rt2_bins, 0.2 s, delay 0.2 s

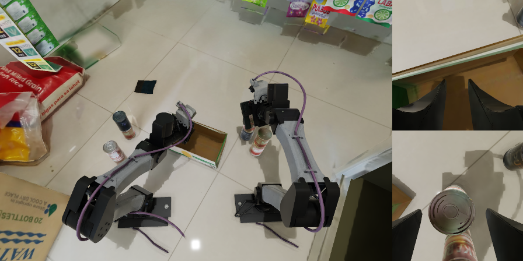R 296 -213 157, 64 18 -75, 27 -96 1, 83. L 284 38 123, 68 -61 -41, -68 -74 -1, 27. Camera -158 19 900, 48 0 -88, -3 -100 -2

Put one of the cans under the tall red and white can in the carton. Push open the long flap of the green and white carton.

0 128 128 128 128 128 128 14 128 128 128 128 128 128 178
